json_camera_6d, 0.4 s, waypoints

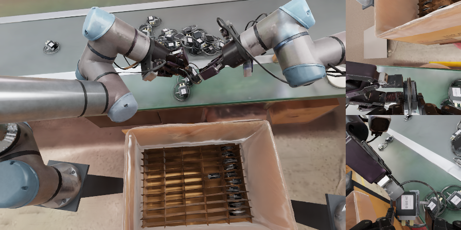R 93 -138 626, -66 32 68, 46 -55 70, 52. L 45 -148 615, 74 20 64, -67 32 67, 23. Camera 737, -6 -36 -93
{"right": {"position": [0.093, -0.138, 0.626], "rotation": [-0.597, -0.772, -0.218, 0.460, -0.552, 0.696], "gripper": 0.052}, "left": {"position": [0.045, -0.148, 0.615], "rotation": [0.067, 0.924, -0.376, -0.666, 0.322, 0.673], "gripper": 0.023}}

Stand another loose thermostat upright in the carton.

{"right": {"position": [0.145, -0.170, 0.559], "rotation": [-0.738, -0.440, -0.511, 0.144, -0.843, 0.518], "gripper": 0.052}, "left": {"position": [0.032, -0.078, 0.525], "rotation": [-0.213, 0.964, -0.160, -0.761, -0.060, 0.646], "gripper": 0.000}}
